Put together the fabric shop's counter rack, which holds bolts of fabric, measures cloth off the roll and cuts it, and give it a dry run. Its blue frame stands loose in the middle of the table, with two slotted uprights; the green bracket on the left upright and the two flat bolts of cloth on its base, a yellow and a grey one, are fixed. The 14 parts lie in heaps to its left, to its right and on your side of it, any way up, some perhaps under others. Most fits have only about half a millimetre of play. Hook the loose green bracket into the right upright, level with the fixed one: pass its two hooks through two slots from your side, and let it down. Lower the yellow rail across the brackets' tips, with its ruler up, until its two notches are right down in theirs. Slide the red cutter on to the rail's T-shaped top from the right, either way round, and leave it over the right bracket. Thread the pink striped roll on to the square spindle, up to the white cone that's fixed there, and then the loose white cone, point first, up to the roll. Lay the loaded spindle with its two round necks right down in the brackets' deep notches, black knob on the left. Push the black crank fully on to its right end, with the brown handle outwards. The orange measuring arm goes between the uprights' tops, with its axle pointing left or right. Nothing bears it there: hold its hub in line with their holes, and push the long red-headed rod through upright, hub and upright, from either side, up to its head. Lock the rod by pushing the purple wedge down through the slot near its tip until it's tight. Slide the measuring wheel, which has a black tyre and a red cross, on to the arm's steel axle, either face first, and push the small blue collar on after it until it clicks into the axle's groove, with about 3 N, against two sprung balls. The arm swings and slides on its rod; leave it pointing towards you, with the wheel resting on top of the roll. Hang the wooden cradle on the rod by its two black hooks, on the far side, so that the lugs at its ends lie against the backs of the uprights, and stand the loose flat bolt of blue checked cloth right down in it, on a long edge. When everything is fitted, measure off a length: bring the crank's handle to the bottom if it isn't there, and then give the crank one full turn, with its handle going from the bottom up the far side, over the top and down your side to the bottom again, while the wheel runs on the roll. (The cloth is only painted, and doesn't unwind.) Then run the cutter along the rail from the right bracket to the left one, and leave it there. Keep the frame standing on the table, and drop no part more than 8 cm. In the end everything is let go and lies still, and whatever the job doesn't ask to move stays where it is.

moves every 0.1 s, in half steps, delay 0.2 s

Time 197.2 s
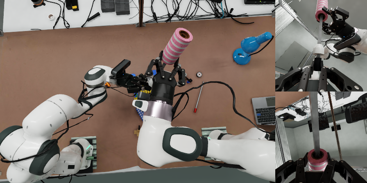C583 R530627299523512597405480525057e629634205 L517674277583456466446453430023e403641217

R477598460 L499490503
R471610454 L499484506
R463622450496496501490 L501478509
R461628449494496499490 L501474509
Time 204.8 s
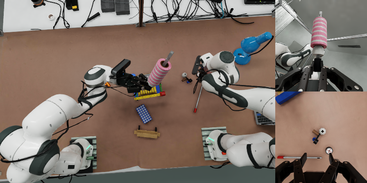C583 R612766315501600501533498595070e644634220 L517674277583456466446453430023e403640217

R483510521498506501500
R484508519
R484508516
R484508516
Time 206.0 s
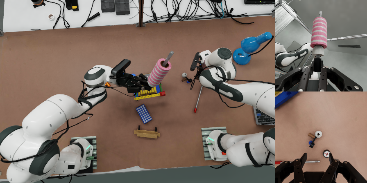C583 R610769320500600501537499593070e642636225 L517674277583456466446453430023e403640217

R504494495
R504494495
R502494496
R502494496
R502494496
R502496496
R502498496
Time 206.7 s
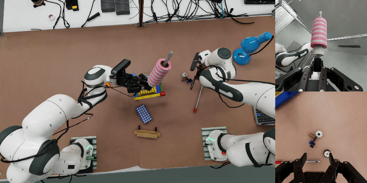C583 R610768319500600500537500593070e642636225 L517674277583456466446453430023e403640217

R502500496
R502502496
R502502496
R502502496
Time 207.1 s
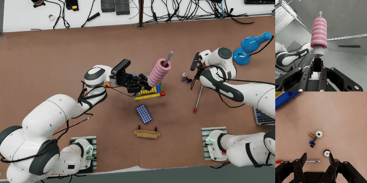C583 R610767319500600501537499593070e642636225 L517674277583456466446453430023e403640217

hold
hold
hold
hold
hold
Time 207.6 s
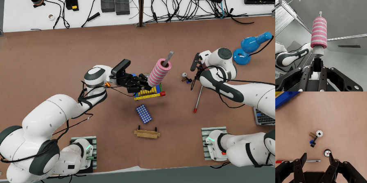C583 R610768318500600500537500593070e642636224 L517674277583456466446453430023e403640217

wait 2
R493506515496508498487
R486510526491516494487
R473516545481532486487
R458524565473542482500
R440542582465554473500
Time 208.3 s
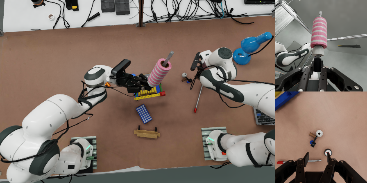C583 R610767318501600499542501591057e641636226 L517674277583456466446453430023e403640217

R430558592461562468500
R425574585460568462500
R427582577462568458500
R438580562466562458500
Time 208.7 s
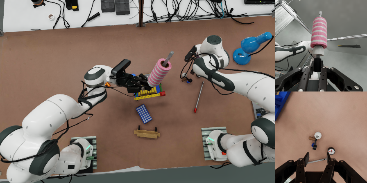C583 R604767324509598482565508575056e634644238 L517674277583456466446453430023e403640217

R448572548469554458500
R468568531479540469500
R481564518484526477500
R496558508491516487500
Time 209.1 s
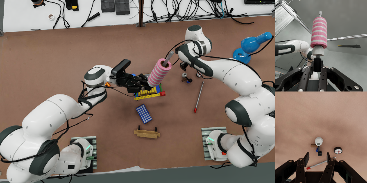C583 R595776329519590461586504550056e623662255 L517674277583456466446453430023e403640217

R503550498494508492500
R503534498497506495500
R503524501
R499518503
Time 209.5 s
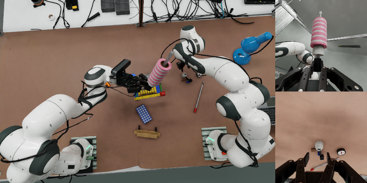C583 R594783330522587455590500543056e620672260 L517674277583456466446453430023e403640217

R499518503
R499518503
R499518503
R499518503
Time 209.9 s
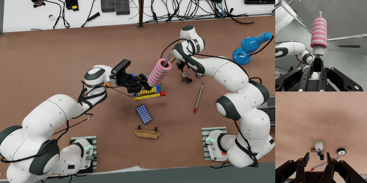C583 R594783330522587455590500543056e620672261 L517674277583456466446453430023e403640217

R501516504
R499510506
R499504506
R498498504
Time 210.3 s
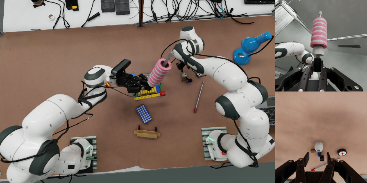C583 R595785329522586454591499542056e619673261 L517674277583456466446453430023e403640217

R498496501
R501494497
R502496496
R502498496
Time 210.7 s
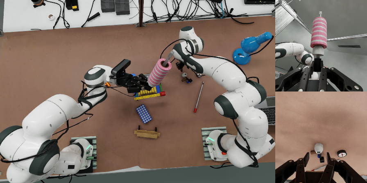C583 R594786330522586455591499542056e619674262 L517674277583456466446453430023e403640217

R502498496
hold
R505516489
R508532483
R512552472
R515568468501498502500
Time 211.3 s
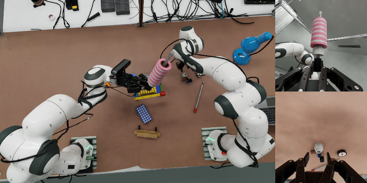C583 R594786330522586454591499542056e619675262 L517674277583456466446453430023e403640217

R515568468
R513560469
R509544474
R505534479
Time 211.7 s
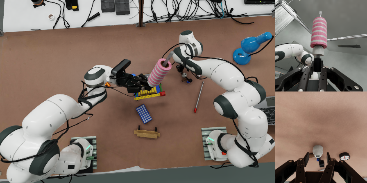C583 R596794326523586453591499542056e619675262 L517674277583456466446453430023e403640217

R503526483
R501522487503498505500
R500516490503498505500
R499510491
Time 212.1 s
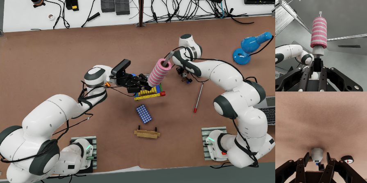C583 R598799324523585453591498541056e618675262 L517674277583456466446453430023e403640217

R497506492
R498504494
R498502494
R498502494
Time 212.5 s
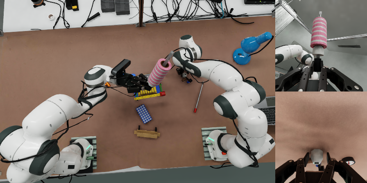C583 R598800323523586454591498541056e618675262 L517674277583456466446453430023e403640217

R497500492
R499496491
R500494493
R501492497
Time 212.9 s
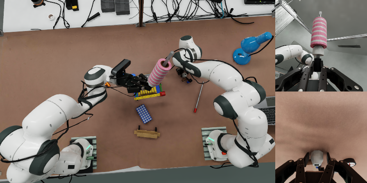C583 R598801323522586455591498541056e618675261 L517674277583456466446453430023e403640217

R503496501
hold
R502502503
R502504503
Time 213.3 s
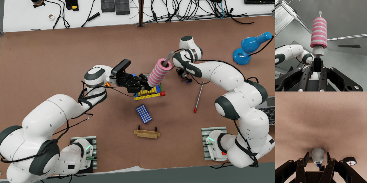C583 R598800322521587455591499542056e619673261 L517674277583456466446453430023e403640217

R502504503
R502504503500500500460
R502504503500500500460
R501504502500500500460
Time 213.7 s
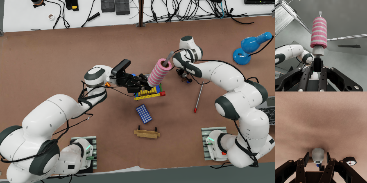C583 R598800322521587455591500542056e619673261 L517674277583456466446453430023e403640217

R499504503500500500461
R498504501499500498464
R498504501499500498464
R498504501499500498464
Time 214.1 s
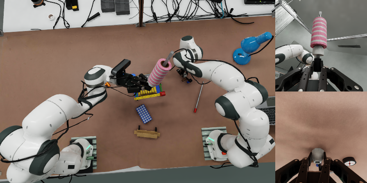C583 R598800322521587455591500542036e619673261 L517674277583456466446453430023e403640217

R498504501
R498504501
R498504501
R498504501
R500484500
R499466498
R501440502499498503490
R504416509499496506490
R508418526489484527490
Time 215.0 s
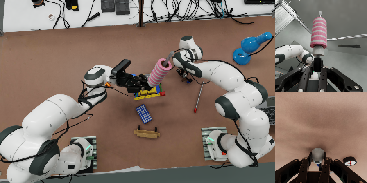C583 R597799322521586454591500542036e619673261 L517674277583456466446453430023e403640217

R514426541478472546490
R514444549473462567490
R509462552471460578490
R500476546477460583490
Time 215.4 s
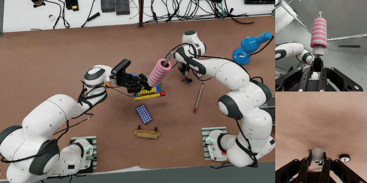C583 R598790325515586451585514551036e623672262 L517674277583456466446453430023e403640217

R492482537482458587490
R479482519491458589490
R473478504496458590490
R473474482505460589490
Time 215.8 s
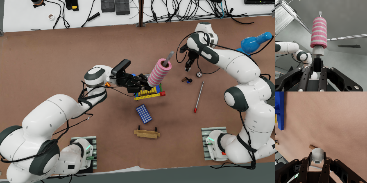C583 R600787331491581442558551563036e635677269 L517674277583456466446453430023e403640217

R475468466511462590490
R477470438517464588490
R481472416524466588490
R487476383532468585490
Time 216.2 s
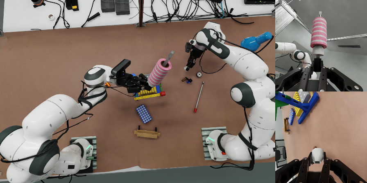C583 R597785331468572439515568572036e644679271 L517674277583456466446453430023e403640217

R492474358538470583490
R499478329543474577490
R505482310548476574490
R511490303549482564490
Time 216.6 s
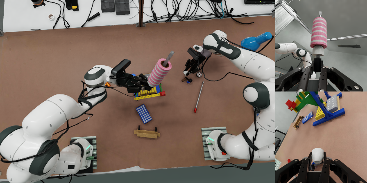C583 R594784320447561441472553580036e654671268 L517674277583456466446453430023e403640217

R515496303549484554490
R518502328542490539490
R519506351536494528490
R516518392526498516490
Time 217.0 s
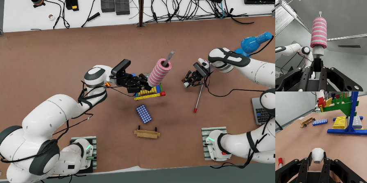C583 R593784296432551447448518584036e661659259 L517674277583456466446453430023e403640217

R513528423520500508490
R512534453513500501490
R508536473509502499490e518506502
R505526482e516506501
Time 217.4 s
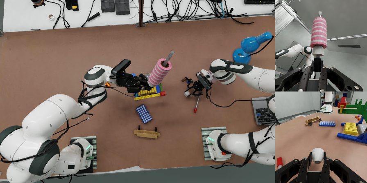C583 R595788281428549451444502583036e663654254 L517674277583456466446453430023e403640217

R504518485
R509512484
R510510483
R510508483
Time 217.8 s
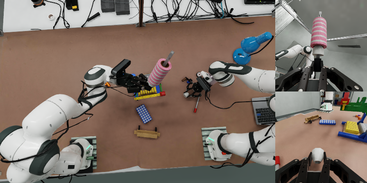C583 R594791281427550452445500583036e665655254 L517674277583456466446453430023e403640217

R509506484
R505502487
R504498492
R505496497
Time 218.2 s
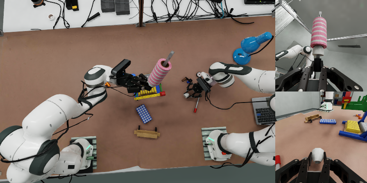C583 R595792279427550453445500584036e666655255 L517674277583456466446453430023e403640217

R504494499
R503494501
R503494501
R502496499
R502496499
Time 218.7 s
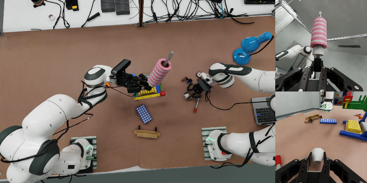C583 R595793279427550453445500584036e666655254 L517674277583456466446453430023e403640217

hold
hold
hold
hold
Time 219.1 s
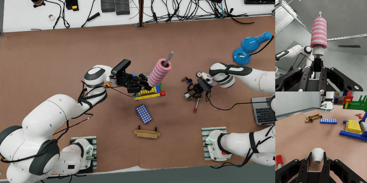C583 R596792279428551453445499584036e665654254 L517674277583456466446453430023e403640217

hold
R499510498498500501490
R499518498496498501490
R499526498
R499532498
R500536500e530540530
R501540502496496501490e534544532
R499536503
R498530508494500502490
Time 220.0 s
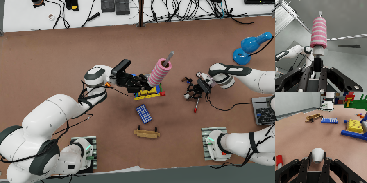C583 R596793278428551452445500583036e666655254 L517674277583456466446453430023e403640217

R496524512494502502490
R496520515e526532521
R494516516
R496516515
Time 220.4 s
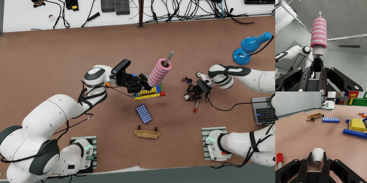C583 R596796276428550451444500583036e668657256 L517674277583456466446453430023e403640217

R496514515
R496516515
R495514513
R494512509
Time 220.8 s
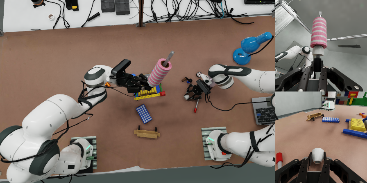C583 R596796277429550451443500582036e670658256 L517674277583456466446453430023e403640217

R496508505
hold
hold
R503494498
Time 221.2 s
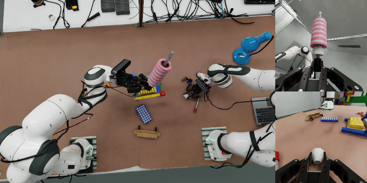C583 R596798278428549451444501583036e671661259 L517674277583456466446453430023e403640217

R502494496
R502494496
R505496497
R505496497
R505496497
R505496497
R505496497
R504496495
R503498493
R502498492
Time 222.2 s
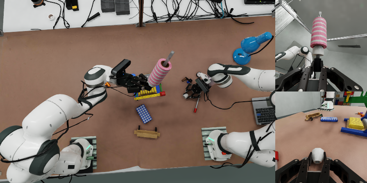C583 R595798279428549451444501583036e671662259 L517674277583456466446453430023e403640217

R501500494
hold
hold
hold
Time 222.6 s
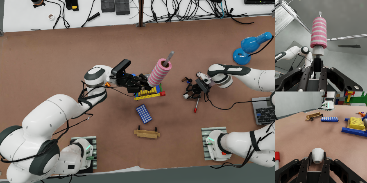C583 R596798278428549451444501583036e671661258 L517674277583456466446453430023e403640217

hold
R498500501500500500520
R498500501500500500520
R498500501500500500520
R498500501500500500514
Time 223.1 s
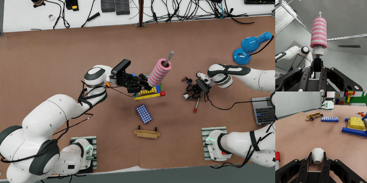C583 R596798278428549451444502583039e671661258 L517674277583456466446453430023e403640217

R498500501
R498500501
R498500501
R498500501
